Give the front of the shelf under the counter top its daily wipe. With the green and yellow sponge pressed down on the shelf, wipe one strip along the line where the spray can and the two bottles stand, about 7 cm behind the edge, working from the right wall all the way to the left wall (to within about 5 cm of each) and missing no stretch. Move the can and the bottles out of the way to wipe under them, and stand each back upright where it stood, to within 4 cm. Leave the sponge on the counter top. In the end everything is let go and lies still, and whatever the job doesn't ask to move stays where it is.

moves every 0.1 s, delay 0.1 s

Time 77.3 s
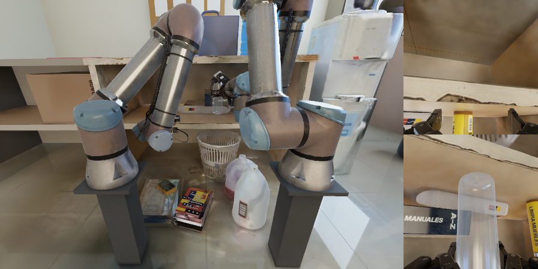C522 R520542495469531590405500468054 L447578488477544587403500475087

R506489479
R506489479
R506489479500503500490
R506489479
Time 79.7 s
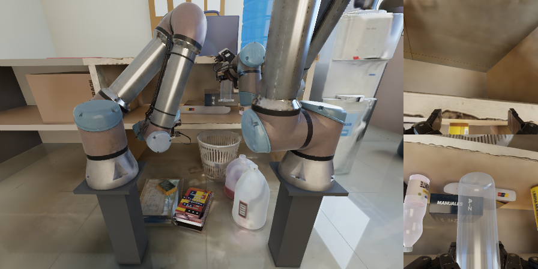C522 R529518472485531594401501484054 L447585483473547584405501469087

R506476498 L502522487496495499500
R506475499 L503522487496495499500
R506475499500502500490 L503521487497495499500
R506475499 L503521487497496499500
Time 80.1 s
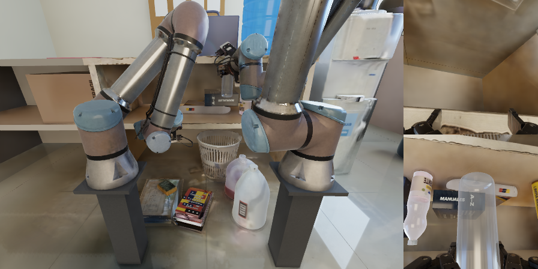C522 R530513471487531594401500486054 L448590480470550581406500465087

R506475499 L503521486497496499500
R507475499 L503522486497496499500
R507475499 L502522486496495499500
R507475499 L502522487496495499500
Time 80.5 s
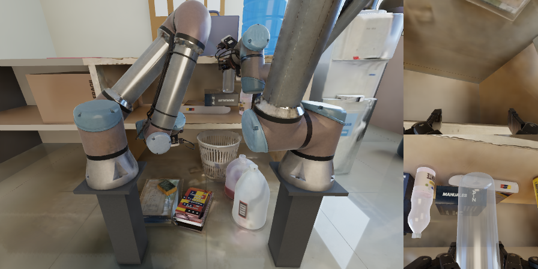C522 R531507471488531594401500487054 L449595477468552579407500462087

R507475499 L502522487496495499500
R507475499 L503521487497495498500
R507475500500501500490 L504521487497495498500
R507475500 L504522487497495498500
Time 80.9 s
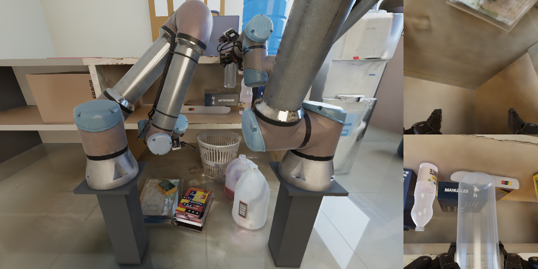C522 R533501470488531594401500487054 L449600474465555576409500458087

R507475500 L503522487497495499500
R507475499 L503522487497496499500
R506475499500501500490 L503522487497496499500
R506475499 L503522487497496499500
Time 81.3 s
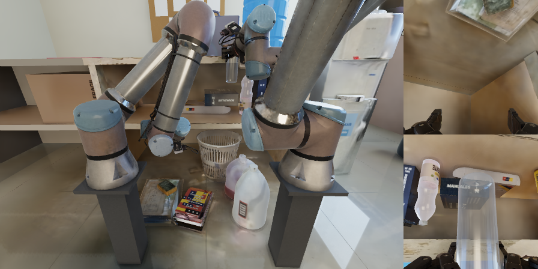C522 R534496470489531594401500488054 L450605471463558573411500455087

R506475499 L503522487496495499500
R507475499501501500490 L503522487496495498500
R507475499 L503522487496495498500
R507475499501502500490 L503522487497495498500
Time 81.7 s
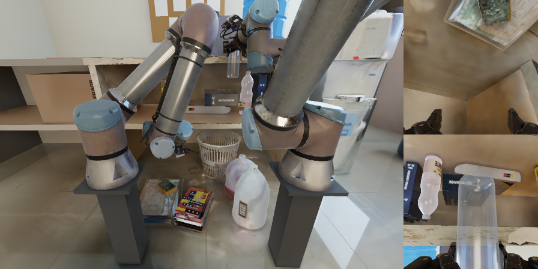C522 R536490470489531594401500489054 L450610468461560570413500451087

R507475499 L503522486497495498500
R507475499 L503522486497495499500
R507475499 L503522487497496499500
R507475499 L503522487497496499500
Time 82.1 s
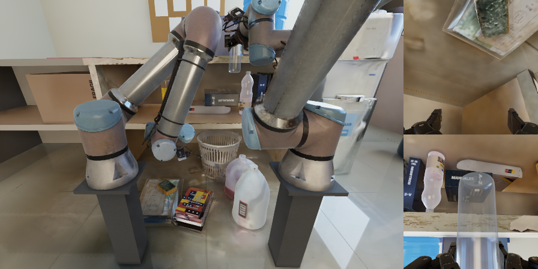C522 R538484469490531595401500490054 L451615465459563567415500448087

R506475499 L503522487497496498500
R507475499 L503522487497495498500
R507475499500501500490 L503522487497495498500
R507475499 L503522487497495498500
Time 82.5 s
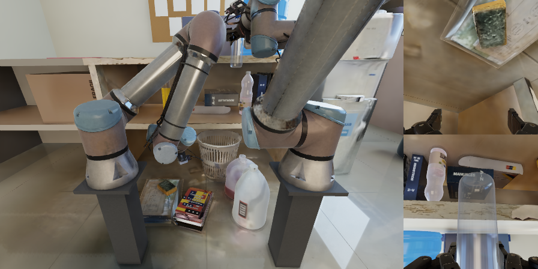C522 R539478469491531595400500490054 L452620462458565564417500445087

R507475499 L503522486497495498500
R507474499 L503522486497495498500
R506475499 L503522487497495498500
R506475499500501500490 L503522487497496498500
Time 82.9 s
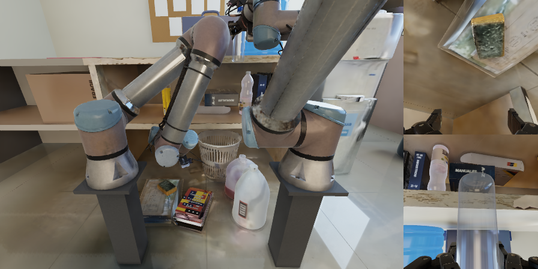C522 R541473469491531595400500491054 L452625459457567560419500441087

R506475499 L503522487497496498500
R507475499 L503522487497496498500
R507474499 L503522487497495498500
R507474499500501500490 L503522487497495498500
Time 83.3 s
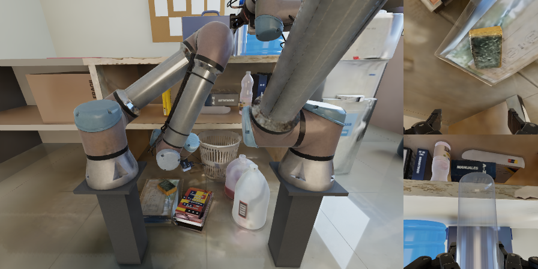C522 R542468468492531595400500492054 L453630456456569557421500439087

R507474499 L503522486497495498500
R507475499 L503522486497495498500
R507475499500501500490 L503522487497496498500
R505481500 L502517490498497499500
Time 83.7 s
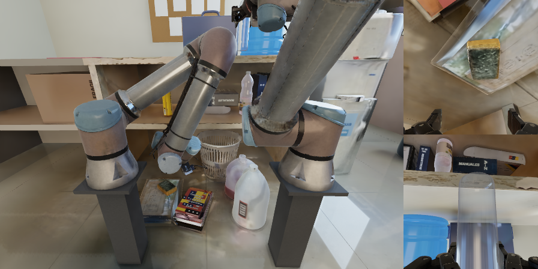C522 R544461468493531595400500492054 L454635452455572553424500435087

R505482500 L502516491498497499500
R504483500 L502515491498497499500
R504484499 L502514492498497499500
R503487500 L502514492498497499500
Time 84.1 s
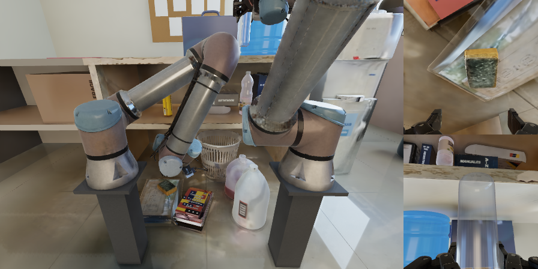C522 R545457468493531595400500493054 L454639450454573551426500433087

R502491500 L502513492499497499500
R502494500 L502513492499497499500
R501497500 L501512493
R501498500 L501511493499498499500
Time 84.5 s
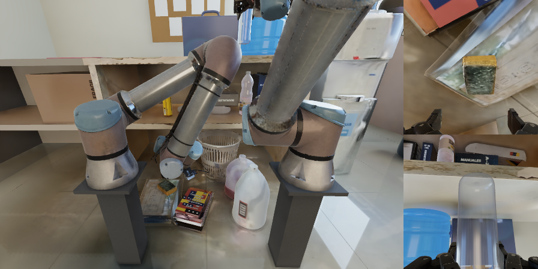C522 R545455467493531595400500493054 L455642448454574549428500431087

L501510494
L501509495499498499500
L501508495
L501508496
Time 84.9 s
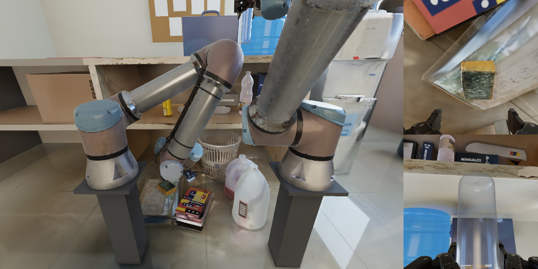C522 R546454467493531595400500493054 L455644447453575547429500430087

L501507496499499499500
L501507496
L501506497
L501505497499499499500
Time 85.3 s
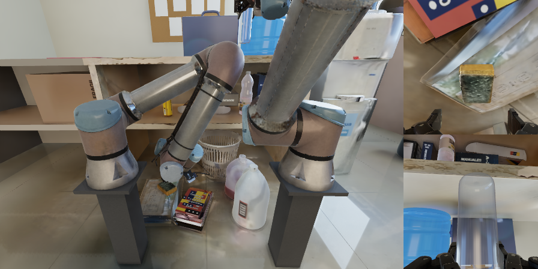C522 R546454467493531595400500493054 L455646446453575546429500429087

L501505497
L501505497
L501505498
L501505498500499500500
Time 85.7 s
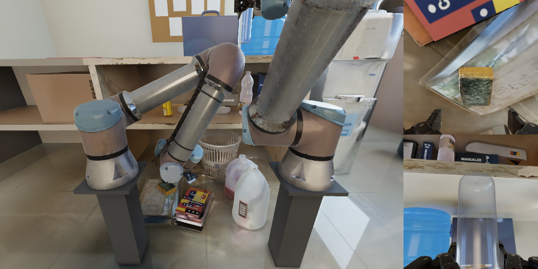C522 R546454467493531595400500493054 L455647445454576546430500429087

L501505498
L501504498499499500500
L500504497
L500504497
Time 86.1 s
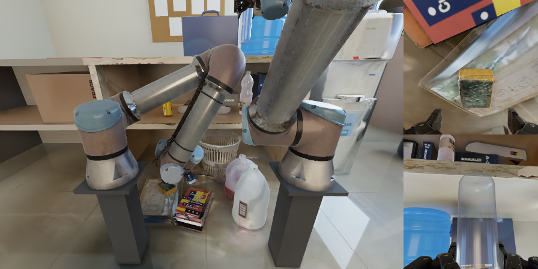C522 R546454467493531595400500493054 L456648445454576545430500428087

L500504497499499500500
L500504498
L500503499
L500502499
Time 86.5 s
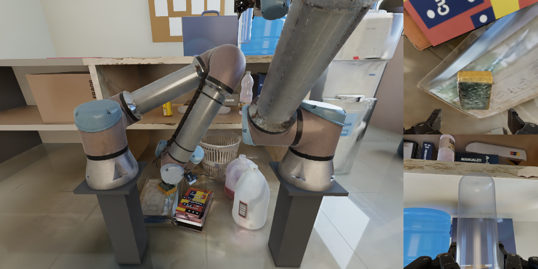C522 R546454467493531595400500493054 L456648444453577544431500428087

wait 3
L497506502
L494511504500499500500
L492515507
L491517509
L490519509
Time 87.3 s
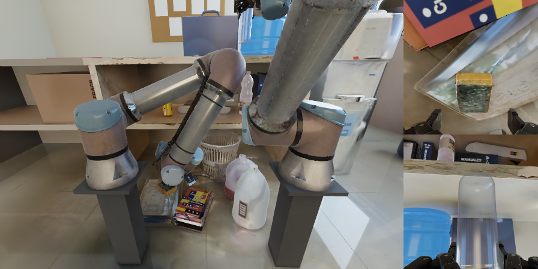C522 R546454467493531595400500493054 L455651445453577544432499427087

L490519510500499500500
L489520510
L491517509
L490517509501499500500
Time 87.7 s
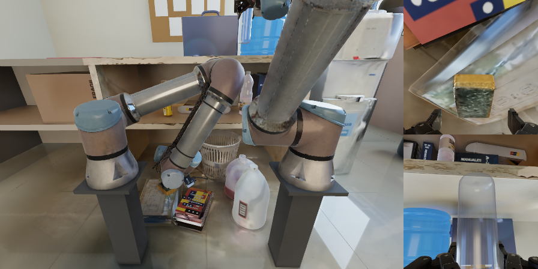C522 R546454467493531595400500493054 L452655447452577543432499427087

L489516510
L488516511
L488515511
L489514511
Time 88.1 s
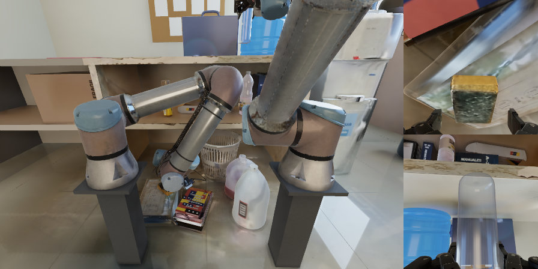C522 R546454467493531595400500493054 L450659449452576543433500426087

L489513510
L490512510
L491511509
L493509507
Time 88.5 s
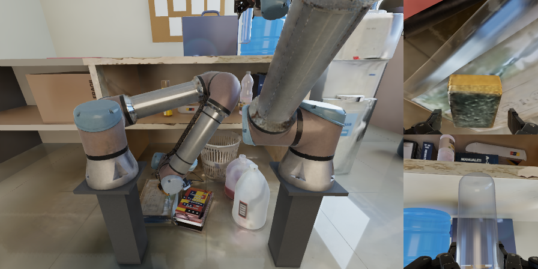C522 R546454467493531595400500493054 L447663451452576543433500426087

L494508507
L495507506
L495507506
L496505504
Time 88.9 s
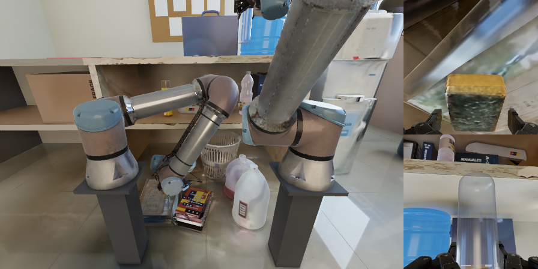C522 R546454467493531595400500493054 L445665453452576543433500426087

L497503503500500499460
L499502502500500499460
L500501501500500500460
L500500501
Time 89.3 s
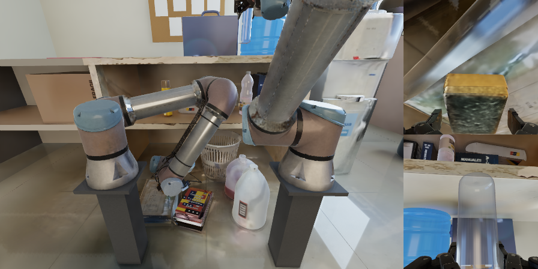C522 R546454467493531595400500493054 L444666454452576543433500426080

L500500501500500500460
L500499500500500500460
L500499501500500500460
L500499500500500500460
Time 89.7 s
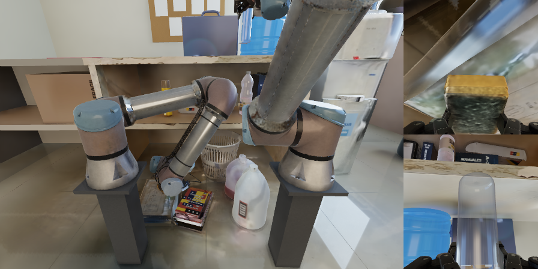C522 R546454467493531595400500493054 L444667454452576543433500426060

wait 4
L500494500
L500488500
L500483500
L500483500
L500487500
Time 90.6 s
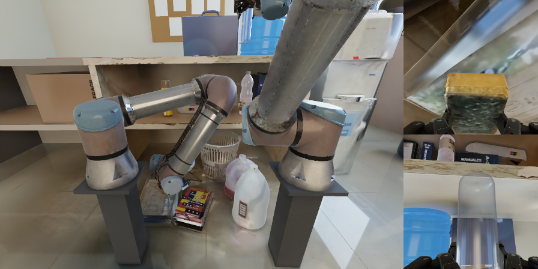C522 R546454467493531595400500493054 L444664454452576543433500426060

L500492500
L500496500
hold
hold
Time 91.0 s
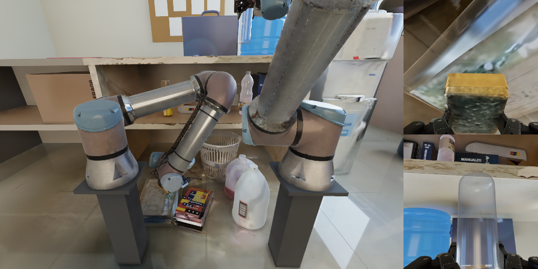C522 R546454467493531595400500493054 L444661454452576543433500426060

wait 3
L504497499
L509492498500502499490
L513488498500503499490
L516485497499504499490
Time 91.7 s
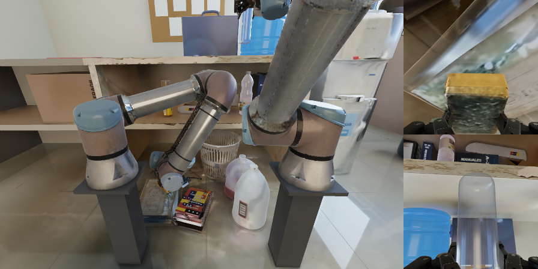C522 R546454467493531595400500493054 L445661454452576543433500426060

L517484497499504499490
L517483496499504500490
L518483496499505500490
L517483496499505500490
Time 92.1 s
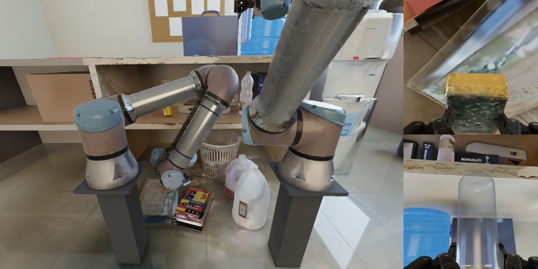C522 R546454467493531595400500493054 L448657453454577544431500428060

L518483496499505500490
L518483496499504500490
L518483496500504499490
L518483496500504499490
